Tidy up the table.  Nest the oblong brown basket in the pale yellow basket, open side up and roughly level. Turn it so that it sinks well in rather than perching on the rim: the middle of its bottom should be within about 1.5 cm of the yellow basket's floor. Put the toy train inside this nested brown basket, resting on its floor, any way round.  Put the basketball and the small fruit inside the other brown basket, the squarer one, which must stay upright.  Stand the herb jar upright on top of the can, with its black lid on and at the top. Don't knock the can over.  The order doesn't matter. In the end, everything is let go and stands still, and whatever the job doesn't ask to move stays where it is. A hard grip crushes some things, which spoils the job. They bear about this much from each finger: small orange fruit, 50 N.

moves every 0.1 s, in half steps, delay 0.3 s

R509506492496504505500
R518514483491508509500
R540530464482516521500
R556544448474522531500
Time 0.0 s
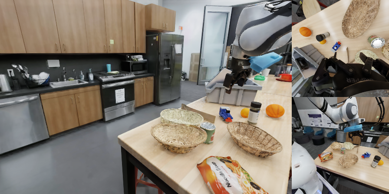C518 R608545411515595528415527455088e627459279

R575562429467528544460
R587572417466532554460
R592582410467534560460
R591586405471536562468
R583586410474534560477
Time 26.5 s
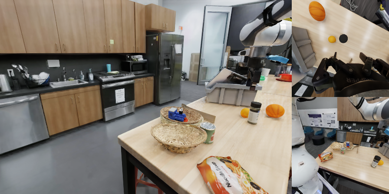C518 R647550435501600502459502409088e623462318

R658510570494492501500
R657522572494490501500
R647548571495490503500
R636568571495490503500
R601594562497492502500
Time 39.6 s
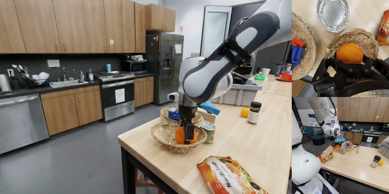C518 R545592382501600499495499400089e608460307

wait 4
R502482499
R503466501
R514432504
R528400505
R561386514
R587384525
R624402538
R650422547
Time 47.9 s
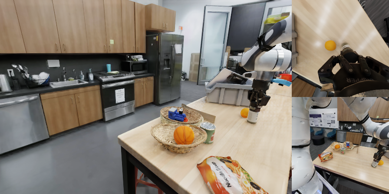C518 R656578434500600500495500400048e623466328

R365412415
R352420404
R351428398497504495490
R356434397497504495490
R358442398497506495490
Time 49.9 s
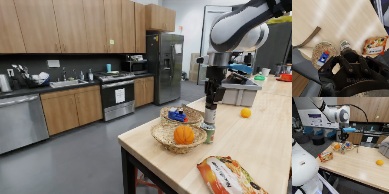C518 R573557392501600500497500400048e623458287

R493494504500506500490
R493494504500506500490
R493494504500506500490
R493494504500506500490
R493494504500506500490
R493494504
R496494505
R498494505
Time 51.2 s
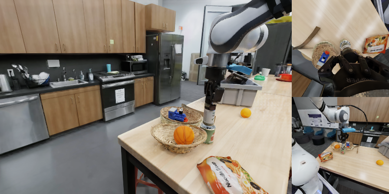C518 R572557392500600500494500400048e624458288

hold
R501504502
R500510500500500500490
R500512500
R500514500
R500510500500500500527
R502508499500500500527
R502506499501500502527
R502504499503500501521
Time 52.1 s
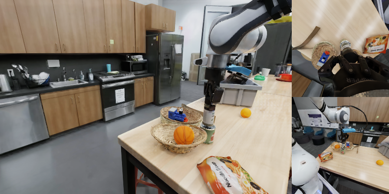C518 R572558392500600500494500400048e623458289

R501504497503498501512
R500504496
R502504495
R503506496
R504506495
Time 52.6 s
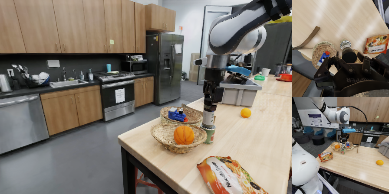C518 R572558393500600500494500400075e623458289

R504506495
R504506495
R504506495
R504506495
R504488495
R504468495
R510430501
R519396505
R538388518
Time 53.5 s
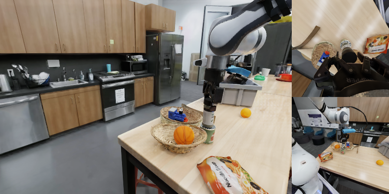C518 R572559392500600500494500400075e623458289

R555394529
R586428551496498497514
R611460567495498496514
R632496584495496496512
R640522596493496495500
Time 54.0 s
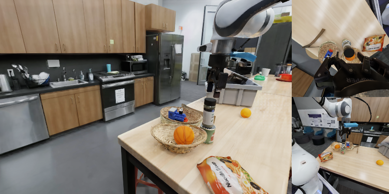C518 R576544396498600502493502400076e626458286

R643540604493496495500
R641548609495496496500
R640552614497494495500
R637554614497494495500
R635556615498494497500
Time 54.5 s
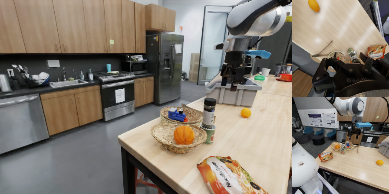C518 R600544410498600501492501400089e626458292

R633558616496496497500
R632562617
R632564617
R630570618
R630576618
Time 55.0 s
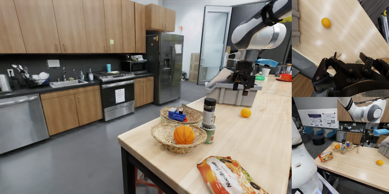C518 R627555427501600501493501400089e623460310

R616580609
R605582602498494501500
R576576583499494503500
R553566566499494503500
R529552548499496503500
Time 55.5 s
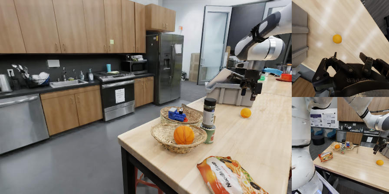C518 R651568444502600500492500400089e622468332

R514538533500496504500
R503522526500496504500
R499510519501496506500
R500504516501496506500
R499502514501496506500
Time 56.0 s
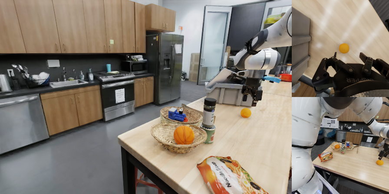C518 R660579452503600499493499400089e623476344

R500502512501496506500
R499504510501496506500
R499504510501496506500
R499504510501496506500
R499504510501496506500
R499504510501496506500
R500504509
R499504507
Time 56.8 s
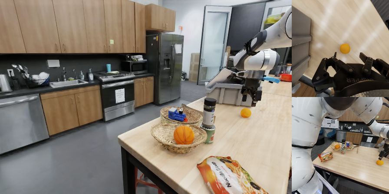C518 R661580453503600499493499400089e623477345

R498502505
hold
hold
R498498497
R499498494
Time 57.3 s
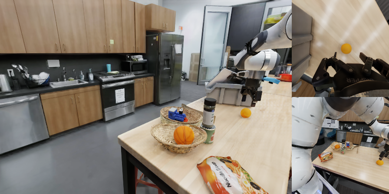C518 R661580454501600500495500400089e624478346

R499498494
R499498494
R499498494
R499498494
R499498494
R499498494
R499498494
R500498496
R500498496
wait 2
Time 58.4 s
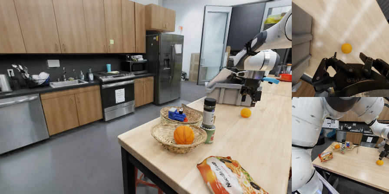C518 R660580455501600500495500400089e624478346

R499512498
R499528498
R499550498
R499570498
R501572502
R502566503
R502552503
R502538503
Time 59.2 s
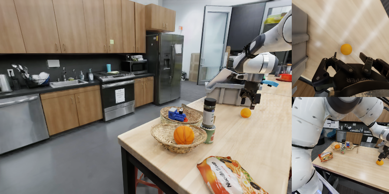C518 R660586454500600498495498400089e624480348

R499528503
R499520503
R499514503504500500460
R499510503504500500460
R501508502504500500460
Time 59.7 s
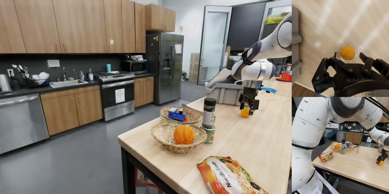C518 R660594454500600497495497400089e624483351

R501508502504500500460
R501508502504500500460
R499508503504500500460
R499508503504500500460
R499508503503500498460
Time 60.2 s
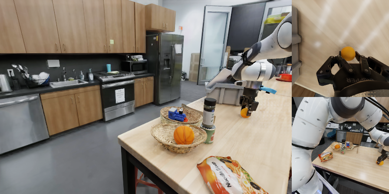C518 R660595454500600498494498400054e624483351

R499508503503500498460
R499510503
R499508503
R499508503
R499510503
R497492502
R495474503
R469448501503496498490
R443424500503494498490
R394412495502490499490
R358410488501488497490
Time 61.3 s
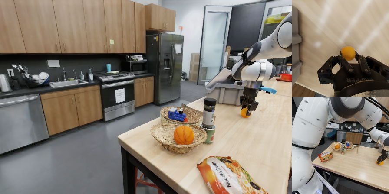C518 R660594454500600498494498400050e624482350

R332422479500488496490
R322434469500488496490
R324448456499488494490
R331454448499488494490
R336458436499488494490
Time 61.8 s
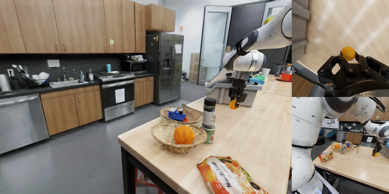C518 R638580457498600500503500400050e619477344

R339458429500488496490
R344462418502488495490
R347464411502488495490
R352466399502486495490
R355470393502486495490
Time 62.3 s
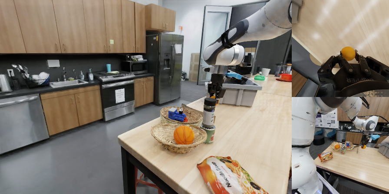C518 R602573450498600499514499401050e612471336

R364474384503486494490
R369476376503486494490
R376480368503486494490
R383484364504488495490
R390490357506488494490
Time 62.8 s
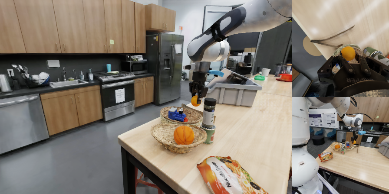C518 R570567435498600498526498403050e608467326

R397494353506488494490
R404504349507488496490
R410512347508488498490
R422532356510488497490
R433548363510490497490
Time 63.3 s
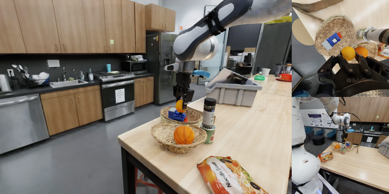C518 R544566409499600496537496407050e606463316

R454570393511494499490
R470586423511496499490
R491582455509500500490
R499576478509502500490
R502560495509502500490
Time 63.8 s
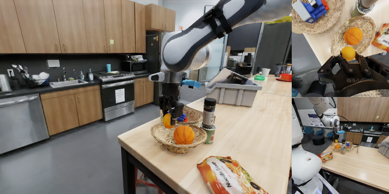C518 R527573383500600496545496411050e605461309

R500548500509502500490
R498536501508502498490
R498528501506502499490
R498518501507502501490
R498512501507502501490
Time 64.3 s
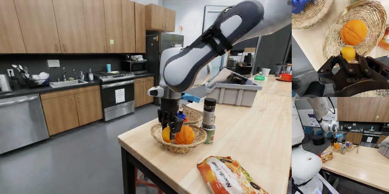C518 R526585379500600497546497411050e603462310

R498506501507502501490
R500504500507502501490
R500504500507502501490
R500504500507502501490
R500504500507502501490
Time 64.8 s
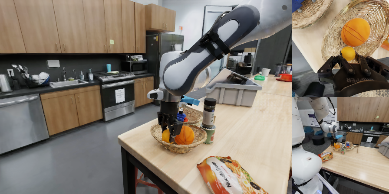C518 R526588379500600496546497411050e602462311

R500504500507502501490
R501504497506502499490
R503502496
hold
R502496499
R503496501
R503496501
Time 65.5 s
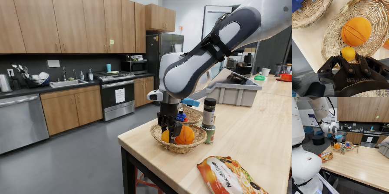C518 R525589379500600499546499411050e602462311

R503496501
R503496501
R503496501
R503496501
R503496501
R503496498
R503496498
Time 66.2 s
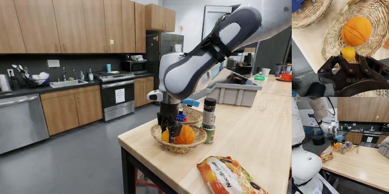C518 R525589379501600499545499411050e602462311

R503498498
R502498499
hold
hold
R501504497
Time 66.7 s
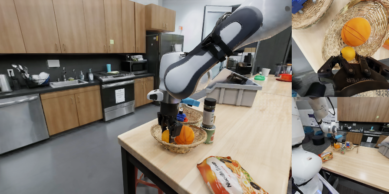C518 R526588379501600500545500411050e602462311

R501508497
R499508498500500500517
R500506500500500500517
R498504501500500500517
R498502501500500500512
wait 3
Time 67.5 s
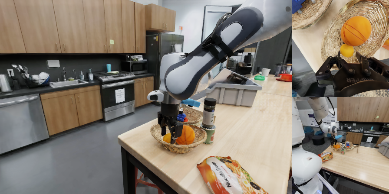C518 R526589379501600500545500411066e602462311

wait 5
R498484501
R498464501
R498424501500500500521
R500388500499500498521
R503380496497500499519
R503386494497500499510
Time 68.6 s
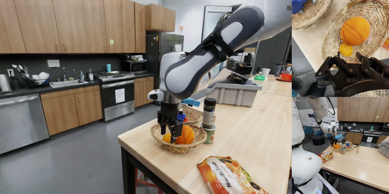C518 R526587379500600500545500411068e603462310

R502416492
R502442492
R501470493495500498500
R499486494493500499500
R499494494492500498500
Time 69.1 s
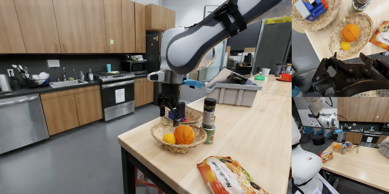C518 R526568380500600503545502411089e609459303

R499496494492500498500
R497496495493500499500
R495494496493500499500
R495494496493500499500
R495494496493500499500
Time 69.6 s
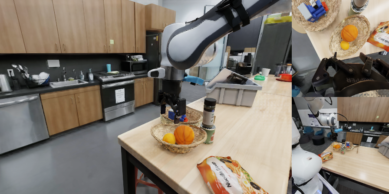C518 R526566380500600502545502411089e610459302

R495496496493500499500
R495496496493500499500
R495496496
R494498497
R494498497
R494500497
R494500497
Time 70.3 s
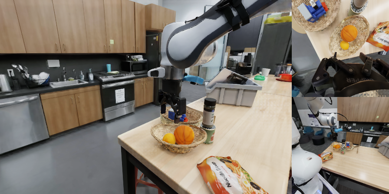C518 R526566379501600502545501411089e610459302

R494500497
R494500497
R494500497
R495500498
R496502500
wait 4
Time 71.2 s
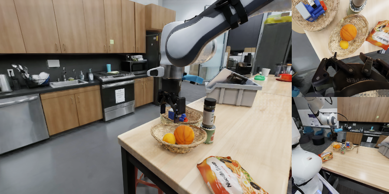C518 R526565379501600500544500410089e609459302

hold
hold
hold
hold
hold
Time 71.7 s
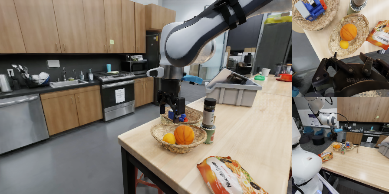C518 R526566379501600499545499411089e609459303

hold
hold
hold
hold
hold
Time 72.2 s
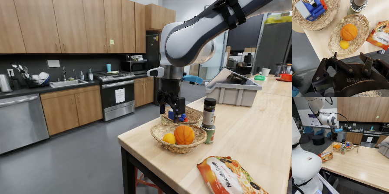C518 R526566379501600499545499411089e609459303

hold
hold
hold
hold
hold
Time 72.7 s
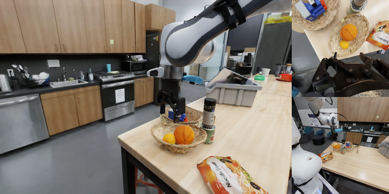C518 R526566379501600499545499411089e609459303

hold
hold
hold
hold
